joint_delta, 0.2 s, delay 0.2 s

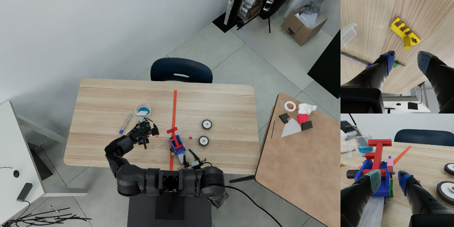R joints -14 18 -42 46 23 -6 72, 184 -90 84, 93 37 5, 37 -93 -4, 24. L joints -42 -31 73 69 -37 -30 76, 262 186 58, -6 25 -97, -96 -28 -1, 32. Camera -41 -6 1324, 35 1 -94, 2 -100 -1

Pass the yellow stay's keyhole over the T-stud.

R500500500500500500500501 L512512509463521495463501
